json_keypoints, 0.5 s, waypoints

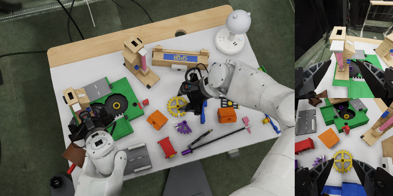R 409 -255 88, 9 49 -87, 98 -19 0, 49. L 425 83 172, 74 18 -65, 23 -97 -1, 69. Camera 83 -37 1230, 31 -8 -95, -26 -96 0
{"right": {"points": [398.0, -313.7, 192.2, 375.1, -248.6, 88.1, 443.2, -261.5, 88.2]}, "left": {"points": [336.1, 60.7, 249.6, 435.4, 39.5, 171.7, 414.5, 126.3, 172.5]}}

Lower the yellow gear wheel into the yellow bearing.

{"right": {"points": [397.4, -311.6, 186.1, 374.6, -246.6, 82.2, 440.9, -258.6, 82.0]}, "left": {"points": [336.4, 62.2, 249.4, 436.1, 39.6, 172.3, 415.3, 127.0, 172.1]}}
